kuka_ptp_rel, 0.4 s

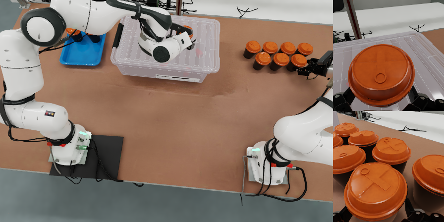R joints -24 44 -18 -105 82 111 -143, 590 -778 45, 57 59 -57, 72 -69 1, 89. L joints -3 43 -57 -105 114 132 -105, 555 -34 222, 78 -27 -57, -33 -94 0, 89. Camera -202 -2 1038, 37 2 -93, 9 -100 1

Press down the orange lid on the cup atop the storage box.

R: PTP_REL {A1 -0.70, A2 -2.24, A3 -1.92, A4 -1.25, A5 -1.97, A6 -2.07, A7 0.44}
R: GRIP(89.2)
L: PTP_REL {A1 2.33, A2 -4.15, A3 -2.57, A4 -4.14, A5 -2.31, A6 -0.27, A7 -1.02}
L: GRIP(89.0)
